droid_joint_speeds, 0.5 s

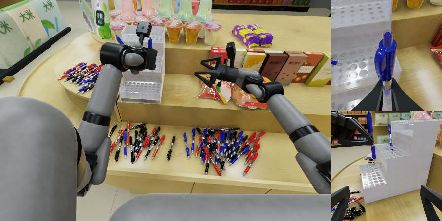R joints -16 29 -10 -95 34 6 -56, 624 -74 323, 38 93 0, 93 -38 -1, 89. L joints -16 14 -5 -122 26 66 3, 652 118 348, 84 -28 -46, -31 -95 0, 10. Torso joints 537. Base. Camera 65 59 661, 70 0 -72, 0 -100 0

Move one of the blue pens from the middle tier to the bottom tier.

[0.00, 0.00, 0.00, 0.00, 0.00, 0.00, 0.00, 0.01, 0.07, -0.26, -0.10, 0.19, -0.30, -0.06, 0.05, 1.00, 0.000, 0.000, 0.000, 0.000]
